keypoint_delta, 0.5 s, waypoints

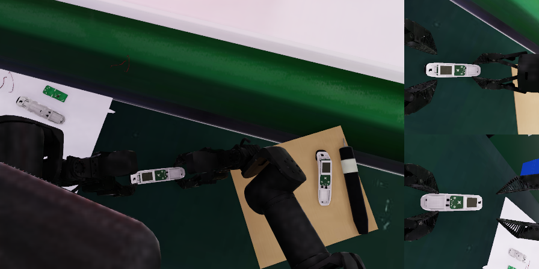R -71 916 69, -70 70 -10, -14 0 99, 34. L -180 843 61, 37 93 6, 16 0 -99, 50. Camera 945, 0 98 19, 100 0 0

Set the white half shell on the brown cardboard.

R608482442489501577509501509 L453482503499500496498500505
